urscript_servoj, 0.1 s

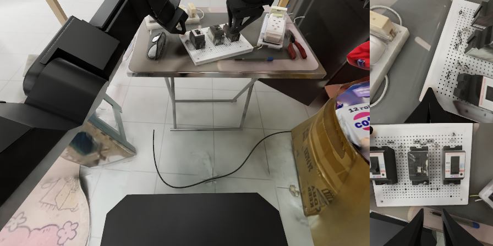R joints -90 27 94 -81 -93 -37 71, 684 -124 85, 24 7 -97, 30 -95 0, 25. L joints 62 -6 -33 44 39 -35 -63, 771 24 27, 37 -51 -78, -80 -60 1, 0. Torso joints 257. Base. Camera 217 23 347, 51 0 -86, -1 -100 -1
servoj([-1.5712, 0.4689, 1.6375, -1.4120, -1.6245, -0.6397, 1.2394]) # right
rq_move(192) # right
servoj([1.0877, -0.0965, -0.5737, 0.7670, 0.6831, -0.6051, -1.1014]) # left
rq_move(255) # left
set_torso([0.257])
set_base([0.000, 0.000, 0.0000])

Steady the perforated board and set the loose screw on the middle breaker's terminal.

servoj([-1.5948, 0.4937, 1.6348, -1.4605, -1.6296, -0.6614, 1.2572]) # right
rq_move(189) # right
servoj([1.1059, -0.0988, -0.5697, 0.7580, 0.6894, -0.6139, -1.1059]) # left
set_base([0.000, 0.000, -0.0002])
